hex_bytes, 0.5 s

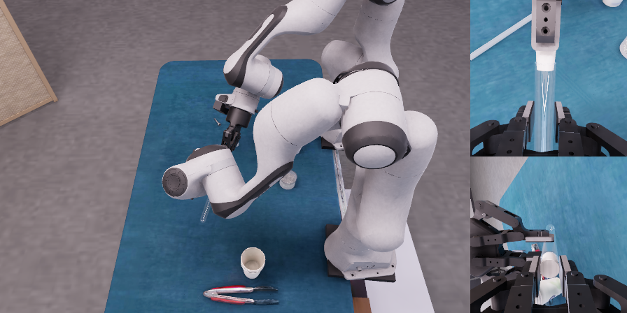R -33 987 694, -34 56 -75, 24 83 51, 18. L -63 1021 626, 24 82 52, 91 -1 -40, 19. Camera 1182, 0 82 58, 100 0 0

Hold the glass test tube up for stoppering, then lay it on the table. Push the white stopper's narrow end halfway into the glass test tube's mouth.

8007FC7C2800800800FFC7FB7FE7FF8027FE801FFF
